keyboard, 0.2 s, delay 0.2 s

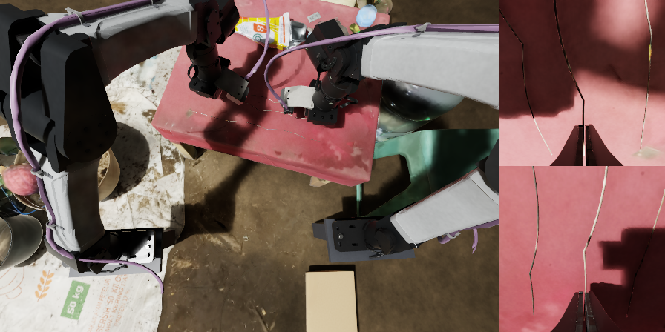R 179 522 258, -2 100 2, 13 -2 99, 1. L -80 522 326, 2 100 2, -38 3 -92, 1. Camera 563, 2 97 23, 100 -2 0

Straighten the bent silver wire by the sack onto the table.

R> x1 L> d1 x1
